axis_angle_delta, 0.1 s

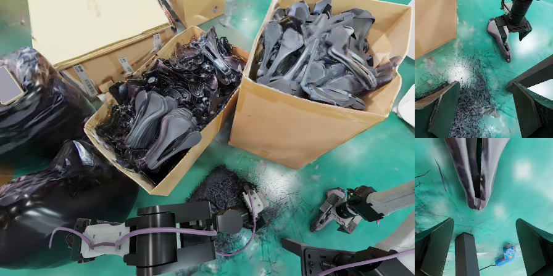R 124 -498 99, -11 -15 -98, -66 -73 19, 82. L 136 -138 371, 42 -86 -30, -84 -50 23, 70. Camera 96 10 1063, 37 9 -93, 10 -99 -5

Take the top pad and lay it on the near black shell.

right position: 3.0 -2.9 5.3; rotation: -0.67 -0.73 0.15 14.0; gripper: 8.5
left position: 0.0 0.0 0.0; rotation: -0.29 0.88 0.37 0.1; gripper: 6.9
